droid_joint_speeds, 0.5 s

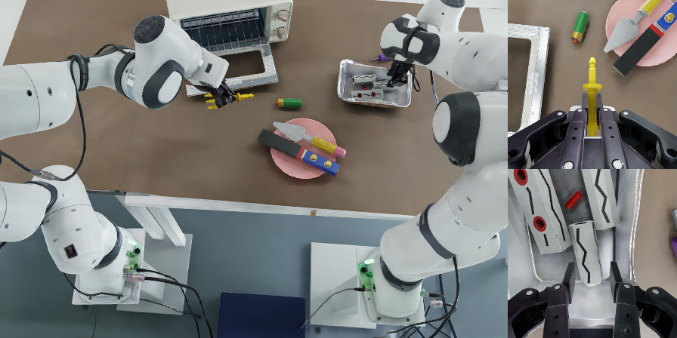R joints 12 8 -13 -125 10 136 -93, 560 -398 41, 2 9 -100, 100 -9 1, 38. L joints -64 -26 22 -149 -9 149 39, 373 84 171, 15 -42 -90, -94 -34 0, 12. Camera -223 -1 1111, 38 1 -92, 7 -100 2

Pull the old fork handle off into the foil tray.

[0.00, -0.02, 0.00, 0.01, -0.01, -0.03, 0.01, 0.57, 0.00, 0.00, 0.00, 0.00, 0.00, 0.00, 0.00, 1.00]
